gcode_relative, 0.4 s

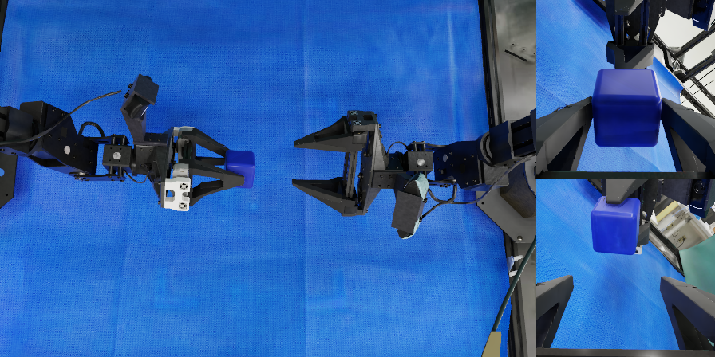R -3 -72 133, -1 100 -3, 71 3 71, 56. L -11 20 132, -2 -99 -10, -70 -6 71, 40. Camera -160 5 801, 20 -4 -98, 1 -100 5

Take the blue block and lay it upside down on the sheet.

T1 G91 G1 X-0.2 Y0.9 Z-0.8 A0.2 B-0.5 C0.1 S56.4
T2 G91 G1 X6.8 Y-9.1 Z1.8 A-2.8 B-0.2 C0.7 S0.0
